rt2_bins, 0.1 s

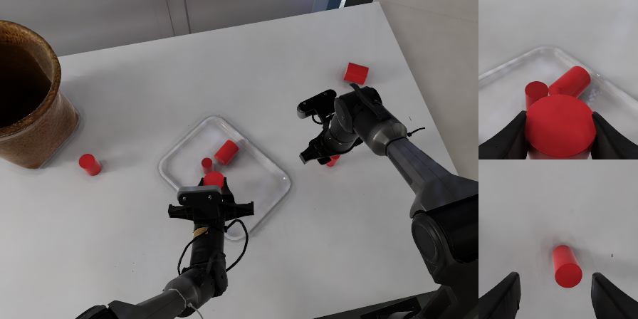R 376 -262 82, 7 -5 -100, 29 -96 6, 53. L 351 -4 82, 88 -21 -43, -19 -98 8, 44. Camera 83 -1 901, 35 -7 -93, -20 -98 0

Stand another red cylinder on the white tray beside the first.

0 128 127 127 128 128 124 116 129 128 124 129 128 128 255
